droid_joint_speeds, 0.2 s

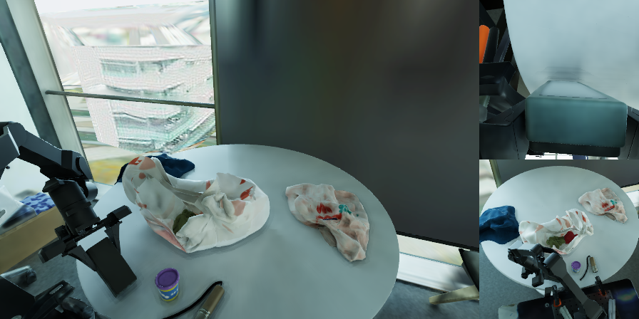R joints 38 143 100 -78 23 -37, 308 151 62, -12 -60 -79, 99 -17 -3, 51. Camera 89 -294 513, 81 37 -45, 42 -91 0

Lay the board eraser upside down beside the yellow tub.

[-0.06, 0.15, -0.08, 0.23, 0.05, -0.05, 0.45]
